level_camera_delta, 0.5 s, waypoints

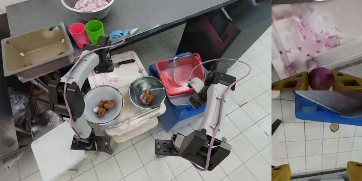R 320 659 293, 14 98 14, 84 -19 52, 60. L -173 692 497, -2 96 29, 99 -1 11, 24. Camera 840, 0 88 47, 100 0 0

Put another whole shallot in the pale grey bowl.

R500500500500500500499 L478501380510480505476
